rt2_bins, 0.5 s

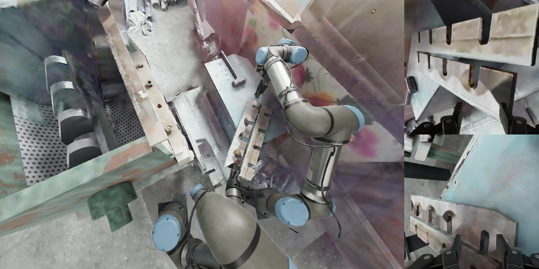R 667 -331 90, -54 34 -77, 69 -35 -63, 50. L 222 -102 49, 67 -35 -66, -60 26 -75, 53. Camera 219 144 895, 26 -9 -96, -12 -99 6

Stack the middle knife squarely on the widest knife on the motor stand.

0 131 119 106 127 131 125 110 128 128 106 128 128 128 101
